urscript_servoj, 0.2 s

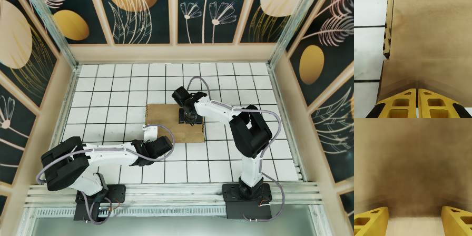R joints 40 109 77 -46 9 39, 324 -76 64, 27 -1 -96, -2 -100 0, 50. L joints -63 86 37 -20 -39 -54, 220 99 62, 68 2 -73, -1 -100 -3, 0. Camera -167 -8 963, 49 -1 -87, -1 -100 0
servoj([0.6984, 1.9037, 1.3512, -0.8039, 0.1652, 0.6759]) # right
rq_move(117) # right
servoj([-1.0932, 1.4946, 0.6496, -0.3428, -0.6741, -0.9355]) # left
rq_move(255) # left

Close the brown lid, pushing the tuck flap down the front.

servoj([0.7024, 1.9117, 1.3433, -0.8079, 0.1476, 0.6745]) # right
servoj([-1.0874, 1.5601, 0.6131, -0.2150, -0.6808, -0.9342]) # left
